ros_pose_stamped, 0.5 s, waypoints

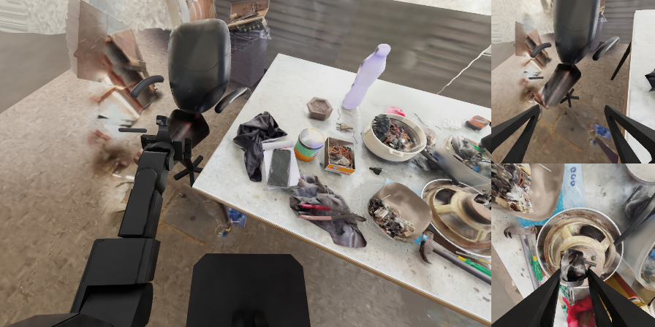R 383 -666 131, 4 14 -99, 80 -60 -5, 40. L 607 274 105, 85 10 -52, 2 -99 -15, 99. Base. Camera 218 25 615, 50 0 -86, 0 -100 1
right_pose: {position: {x: 0.3828, y: -0.6662, z: 0.1310}, orientation: {x: -0.894, y: -0.442, z: -0.049, w: 0.053}}
right_gripper: {position: 0.0403}
left_pose: {position: {x: 0.6071, y: 0.2741, z: 0.1046}, orientation: {x: -0.872, y: 0.026, z: -0.483, w: 0.069}}
left_gripper: {position: 0.0992}
base: {forward: 0.0000, left: 0.0000, turn_left: 0.000}

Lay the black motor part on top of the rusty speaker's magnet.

right_pose: {position: {x: 0.3879, y: -0.6766, z: 0.1155}, orientation: {x: -0.887, y: -0.455, z: -0.053, w: 0.052}}
right_gripper: {position: 0.0000}
left_pose: {position: {x: 0.6071, y: 0.2742, z: 0.1043}, orientation: {x: -0.872, y: 0.026, z: -0.484, w: 0.069}}
